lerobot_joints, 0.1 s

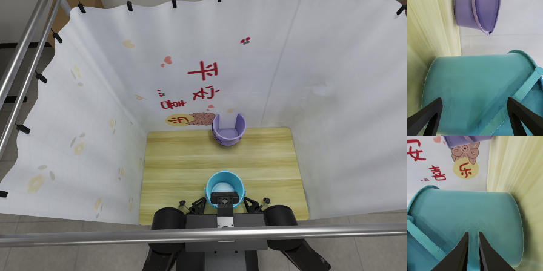R joints 32 32 29 -86 -108 49 11, 163 -159 76, 77 64 3, -3 8 -100, 11. L joints -35 -17 -23 89 96 -41 -14, 161 77 78, 78 -62 4, 2 9 100, 72. Camera -2 56 1345, 41 1 -91, -2 -100 -2
{"right_j1.pos": 32.2, "right_j2.pos": 32.0, "right_j3.pos": 29.2, "right_j4.pos": -85.7, "right_j5.pos": -108.0, "right_j6.pos": 48.7, "right_j7.pos": 11.2, "right_grip.pos": 11, "left_j1.pos": -34.9, "left_j2.pos": -16.8, "left_j3.pos": -23.3, "left_j4.pos": 88.6, "left_j5.pos": 95.5, "left_j6.pos": -41.1, "left_j7.pos": -13.6, "left_grip.pos": 72}

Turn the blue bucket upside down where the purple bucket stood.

{"right_j1.pos": 29.3, "right_j2.pos": 29.6, "right_j3.pos": 29.9, "right_j4.pos": -86.7, "right_j5.pos": -106.0, "right_j6.pos": 45.9, "right_j7.pos": 10.1, "right_grip.pos": 11, "left_j1.pos": -32.2, "left_j2.pos": -14.3, "left_j3.pos": -24.3, "left_j4.pos": 89.1, "left_j5.pos": 93.5, "left_j6.pos": -38.3, "left_j7.pos": -12.7, "left_grip.pos": 72}
